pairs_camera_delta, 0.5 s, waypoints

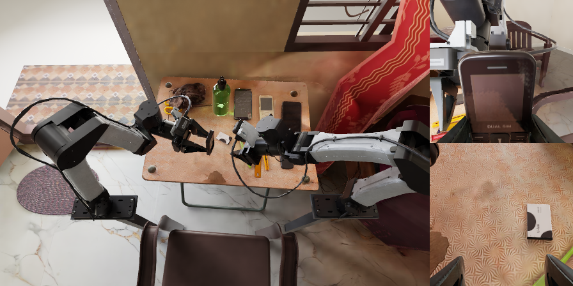R 76 12 823, -68 2 73, 41 -81 41, 60. L -26 -3 743, 94 31 -14, -34 85 -40, 45. Camera 843, -1 -42 -91

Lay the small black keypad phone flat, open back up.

R: position x=-38 y=-4 z=-71 rotation rx=+11.6 ry=-26.6 rz=+10.5 grip=+1 | L: position x=+0 y=+0 z=+0 rotation rx=+0.1 ry=+0.0 rz=+0.0 grip=-11
